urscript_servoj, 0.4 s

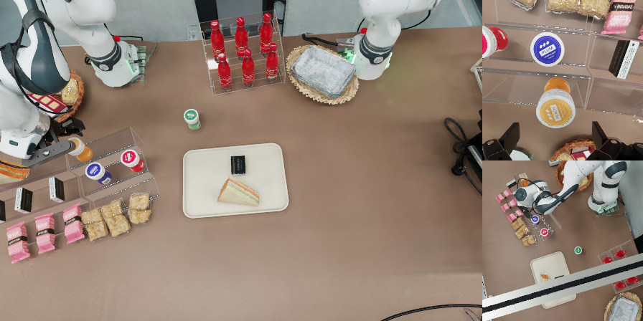R joints 0 -7 3 -130 -6 109 -20, 432 -10 260, -23 -12 -97, 44 -90 1, 89. Camera 859 542 1054, -38 -3 -92, 4 100 -5
servoj([-0.0073, -0.1258, 0.0453, -2.2713, -0.1002, 1.9088, -0.3562])
rq_move(0)

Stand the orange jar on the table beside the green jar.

servoj([-0.0149, -0.1158, 0.0484, -2.2584, -0.0973, 1.9040, -0.3774])
